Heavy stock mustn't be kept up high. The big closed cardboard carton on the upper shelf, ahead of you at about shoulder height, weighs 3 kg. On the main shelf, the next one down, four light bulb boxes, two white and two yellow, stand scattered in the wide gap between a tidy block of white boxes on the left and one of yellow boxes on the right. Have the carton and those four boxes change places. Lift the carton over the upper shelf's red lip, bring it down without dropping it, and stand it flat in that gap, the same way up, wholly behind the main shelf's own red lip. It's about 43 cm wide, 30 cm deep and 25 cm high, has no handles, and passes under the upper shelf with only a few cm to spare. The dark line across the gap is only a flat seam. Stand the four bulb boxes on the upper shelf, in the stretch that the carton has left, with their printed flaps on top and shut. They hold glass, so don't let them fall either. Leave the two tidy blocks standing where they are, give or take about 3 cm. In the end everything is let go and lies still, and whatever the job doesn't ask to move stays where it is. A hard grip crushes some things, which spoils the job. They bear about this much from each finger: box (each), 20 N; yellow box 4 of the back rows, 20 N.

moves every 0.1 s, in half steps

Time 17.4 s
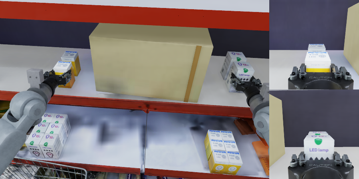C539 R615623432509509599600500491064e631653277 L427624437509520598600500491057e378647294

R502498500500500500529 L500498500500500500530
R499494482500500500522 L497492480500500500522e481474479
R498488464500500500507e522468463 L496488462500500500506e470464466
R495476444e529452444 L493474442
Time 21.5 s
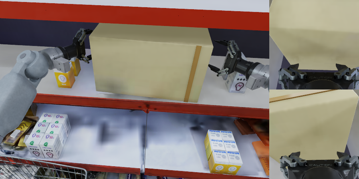C539 R577599435444505582510401513100e628636294 L465599456565507576500600491101e394624317

R478504541511496481500e471504546 L537502522
R466496530508496494500e472508540 L544498504502504500500
R457490516504494502500 L551490485502508500500
R448486503504492502500 L567484474504512500500
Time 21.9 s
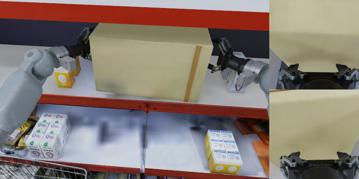C539 R572600441442506581501400508101e623637301 L469599459564507576499600492101e398623319

R429482492506488502500 L584480467504516500500e519510513
R433482490504488502500 L580482469504516500500e519510513
R439484489504488502500 L576482470504516498500
R441484487504488502500 L574482470504516498500
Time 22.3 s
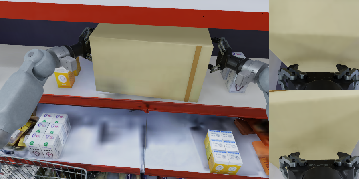C539 R571600442442506581501400508102e622637301 L469599459564507576499600492102e398625320

R441484487504488502500 L574482470504516500500
R441484487504488502500 L574482470504516500500
R441484487504488502500 L574482470504516500500
R441484487504488502500 L574482470504516500500
R441484487504488502500 L574482470504516500500
R423470480508486502500 L598466458508520498500
R400458474510482503500 L623450445510524495500
R380446467512478505500 L645436434512528495500
R382448467512478503500 L639438434512528495500
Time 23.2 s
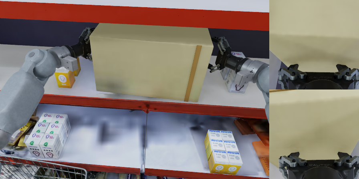C539 R571600443444506582502400508103e622637302 L470599459563507577499600492102e398625320

R386452464512476503500 L633440436512528495500
R390452462512476503500 L631440437512530495500
R392452462512476503500 L627440437512530495500
R396452462512476503500 L625440437512530495500
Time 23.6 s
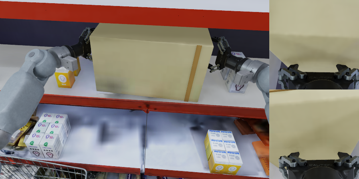C539 R571600443444506583502400508103e622637302 L470599459564507577499600492102e398625320

R398452462512476503500 L621440437512528495500
R402452461512476503500 L619440439512528495500
R404452459512476503500 L617440439512528495500
R406452461512476503500 L615440439512528495500
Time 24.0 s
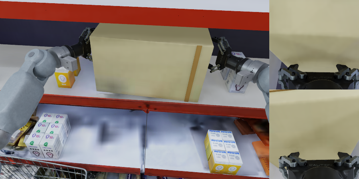C539 R571600442444506582501400508103e622637301 L470599459564507577499600492102e398625320

R402448461512476503500 L617436439512528495500
R404450461512476505500 L615436439512528495500
R408450461512476505500 L613436440512528495500
R412450463512476503500 L611436442512528495500
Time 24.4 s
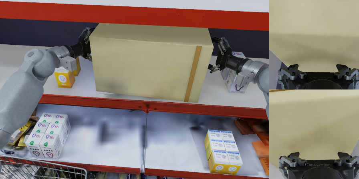C539 R571600442443506582502400508103e623637301 L470599459565507576499600492102e398625320

R408416439512476503500 L607402410512526495500
R411416441512478503500 L607402412512524495500
R411422451514478503500 L608410422514526495500
R408406437514476503500 L603396404514522495500
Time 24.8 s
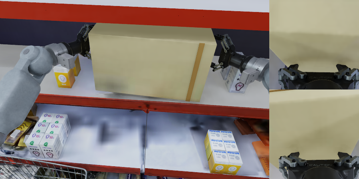C539 R571596438441507580501400509103e624636300 L469595454564508576498600491102e396623318

R408414439512476503500 L601406408512522495500
R413418451516480503500 L606408420516526495500e511494509
R416440461514480503500 L605428436514526495500e519498515
R414456437510480503500 L601446412512526495500
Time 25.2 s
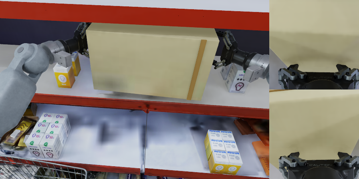C539 R570591435440505580501400508103e624635300 L469590450564507576499600492102e394623316

R418456436510480503500 L601446414512526497500
R414452423512478503500e505514488 L594442397512526495500
R413452411512478503500e511516479 L588442385512526495500
R416452425512480503500 L591444401512526495500
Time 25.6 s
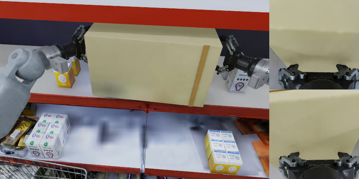C539 R570592427439506579502400509103e628637294 L468590442566507575499600492102e388625311

R420454422512480503500 L590446399512526495500
R419460406512478503500 L585450381510526495500
R419456420512478503500 L584446397512526495500
R422454424512480503500 L585444401512524495500e494512492
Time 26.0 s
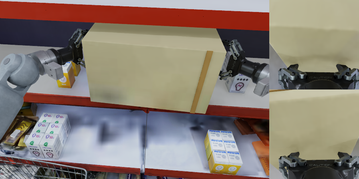C539 R570592418438506578501400509103e632637285 L468590432568507573499600491102e382627304

R423458410512480503500 L580452385510524495500
R422460394512480503500 L577450369512526497500
R422456394512480503500 L575450372512526495500
R422460396510480503500e514498455 L573456372512524495500
